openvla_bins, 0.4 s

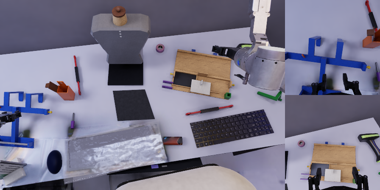R 282 -149 643, 8 -37 92, 99 10 -5, 70. L -484 71 716, -7 -17 98, 99 -8 6, 38. Camera 848, 0 -39 -92

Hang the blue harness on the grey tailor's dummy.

128 128 128 128 128 128 255 113 143 146 117 136 144 138
